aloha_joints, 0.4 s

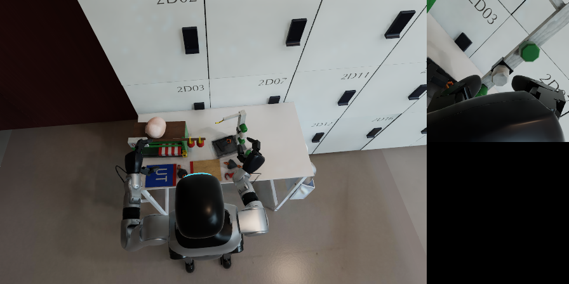R joints -8 -13 15 18 -17 -4 -71, 354 -178 126, 95 30 -5, 24 -66 72, 40, tips -16 60 128, -17 108 126, -50 44 58. L joints 2 35 3 -7 9 -3 5, 318 192 155, 46 -75 -48, 82 15 55, 95, tips 19 29 122, 20 140 131, 46 41 54. Camera -126 -34 1085, 46 -1 -89, -7 -100 -2
[0.035, 0.615, 0.047, -0.116, 0.158, -0.045, 0.087, 1.00, 0.019, 0.029, 0.122, 0.020, 0.140, 0.131, 0.046, 0.041, 0.054, -0.134, -0.232, 0.260, 0.309, -0.303, -0.075, -1.235, 0.42, -0.016, 0.060, 0.128, -0.017, 0.108, 0.126, -0.050, 0.044, 0.058]

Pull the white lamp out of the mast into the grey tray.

[0.035, 0.615, 0.047, -0.116, 0.158, -0.045, 0.087, 1.00, 0.019, 0.029, 0.122, 0.020, 0.140, 0.131, 0.046, 0.041, 0.054, -0.204, -0.190, 0.241, 0.457, -0.287, -0.178, -1.305, 0.49, -0.016, 0.061, 0.128, -0.017, 0.108, 0.125, -0.050, 0.044, 0.058]
